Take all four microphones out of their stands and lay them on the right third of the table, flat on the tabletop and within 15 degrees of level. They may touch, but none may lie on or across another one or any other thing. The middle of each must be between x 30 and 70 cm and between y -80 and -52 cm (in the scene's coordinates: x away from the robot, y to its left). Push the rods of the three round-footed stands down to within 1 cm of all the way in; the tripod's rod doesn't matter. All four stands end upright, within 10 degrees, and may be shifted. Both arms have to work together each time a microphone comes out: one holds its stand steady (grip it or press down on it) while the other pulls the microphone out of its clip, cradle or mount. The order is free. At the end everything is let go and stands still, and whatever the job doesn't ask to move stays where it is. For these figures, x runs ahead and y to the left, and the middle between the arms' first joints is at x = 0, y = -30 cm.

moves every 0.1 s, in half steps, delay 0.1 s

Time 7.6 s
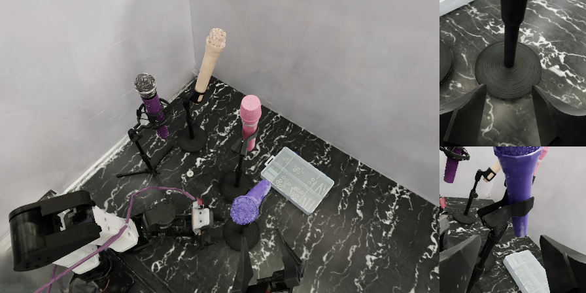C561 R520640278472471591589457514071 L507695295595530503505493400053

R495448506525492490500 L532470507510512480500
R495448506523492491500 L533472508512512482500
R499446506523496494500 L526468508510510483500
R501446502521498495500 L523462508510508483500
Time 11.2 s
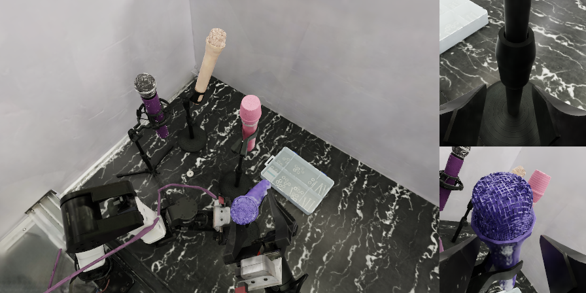C561 R515626294463461584585449513071 L524693296598520496496499400053

R495500506500502503460 L503502493498498501460
R495496504501502502464 L503502498498496501485
R497496502502502503464 L502502499498496501488
R497496502502502503464 L502502499498496501488
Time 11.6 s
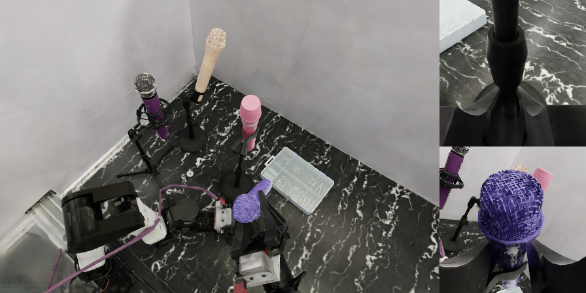C561 R515627295464462585585449513037 L525693296598520495496498400014

R497496502 L502502499498496501488
R497496502
R498496501
R501496502
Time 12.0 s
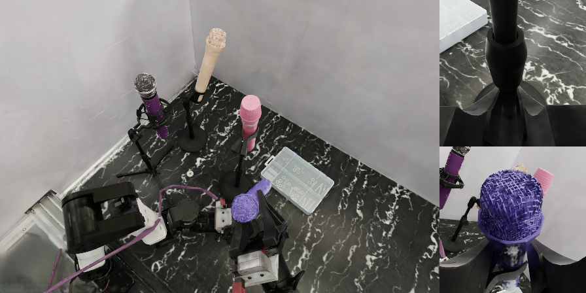C561 R514627295464462585585449513037 L525693296598520497497499400014

R500494500
R495478486504500502490 L496512498496500505490
R488460474507498503490 L492524496495500511490
R482442461508496501490 L489528495494500512490
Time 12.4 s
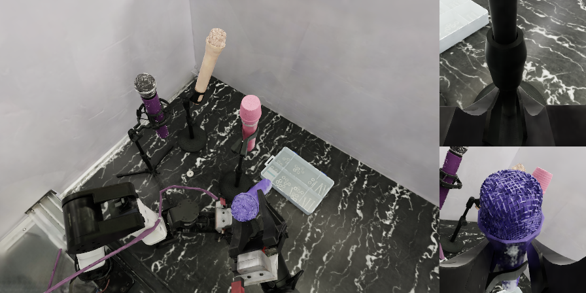C561 R514627295465461585586450512037 L525693296598520498498498400014

R474422447511494502490 L488534494495500514490
R463402435513494501490 L486534495495500514490
R455384424514492499490 L486536498493500515490
R448364414519490499490 L485534503493498515490
